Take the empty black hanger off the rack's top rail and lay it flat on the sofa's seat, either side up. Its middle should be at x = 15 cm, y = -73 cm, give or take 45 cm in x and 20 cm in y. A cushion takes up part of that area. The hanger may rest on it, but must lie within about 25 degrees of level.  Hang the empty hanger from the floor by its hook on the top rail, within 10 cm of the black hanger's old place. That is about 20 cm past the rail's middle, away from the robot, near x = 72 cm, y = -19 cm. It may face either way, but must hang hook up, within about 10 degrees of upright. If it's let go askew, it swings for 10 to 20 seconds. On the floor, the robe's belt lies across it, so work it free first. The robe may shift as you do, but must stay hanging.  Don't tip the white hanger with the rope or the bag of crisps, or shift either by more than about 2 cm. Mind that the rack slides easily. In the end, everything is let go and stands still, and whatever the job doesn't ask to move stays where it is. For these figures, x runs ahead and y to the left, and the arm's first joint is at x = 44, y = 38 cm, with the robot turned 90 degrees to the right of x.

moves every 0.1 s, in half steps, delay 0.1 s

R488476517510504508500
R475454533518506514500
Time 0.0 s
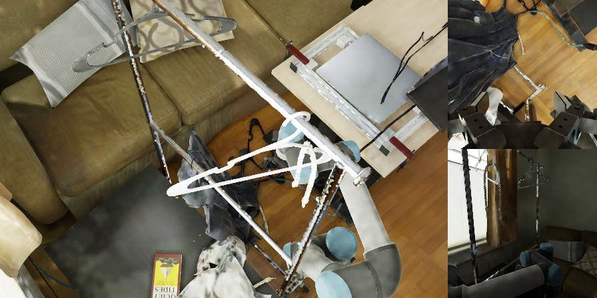C564 R549920431499600496600501497085

R455410559533512527494
R439372579546516536494
R428338590555520546490
R423312596558520551490
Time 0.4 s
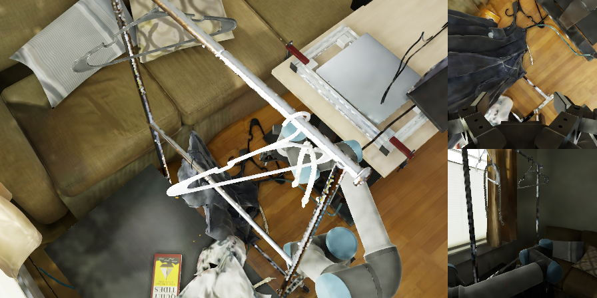C564 R543909438488599511599513493081

R422294592560520557491
R424282585558518560492
R428274574556516560492
R431268563555512563493
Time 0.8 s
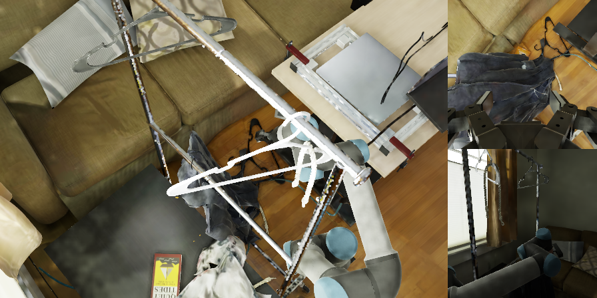C564 R534885450467587536592538491073

R432264548555510563491
R433260535553508565492
R431260521554506569492
R430258509553506571492
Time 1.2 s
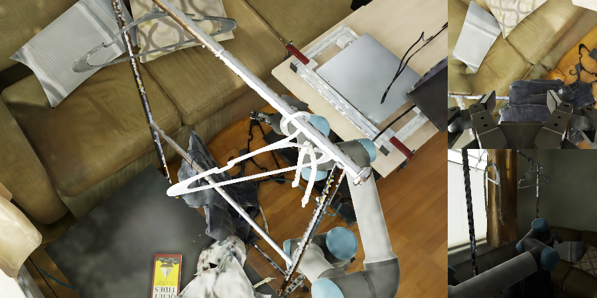C564 R525857456449565556578562499065

R429258497552506578493
R429258487553506581494
R430260474550502586493
R431262462551500588494
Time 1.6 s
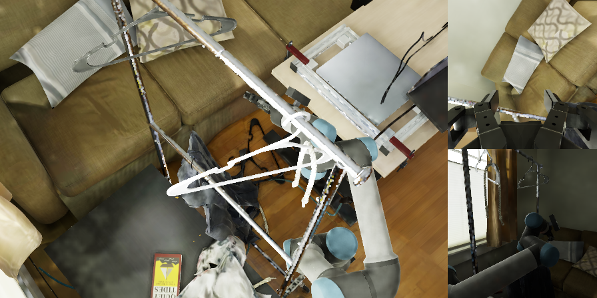C564 R517827456435532569555582514059

R433266445549494587492
R437270429549492587493
R443276413548488585491
R449280402548484583492
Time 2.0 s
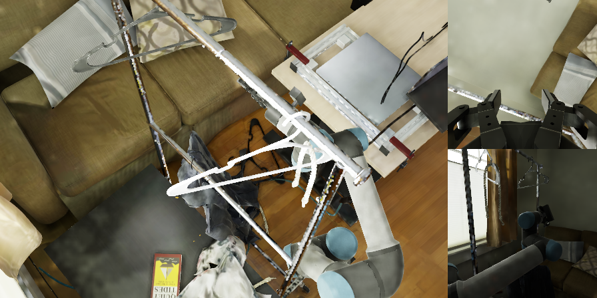C564 R509798450430492571523592533052

R460298399544482578492
R471316400543482572493
R483352414536484561495
R490382428529486550500
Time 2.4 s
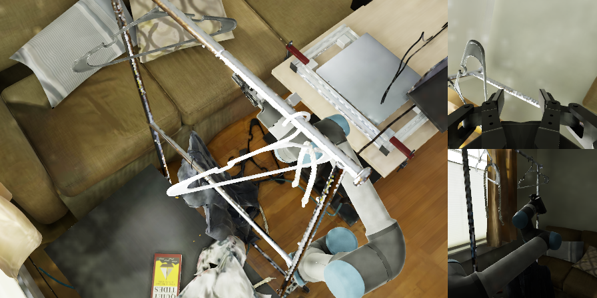C564 R504774438433457561491586551045

R496422451519490534500
R497454470511494520500
R498476484505496511500
R499490494
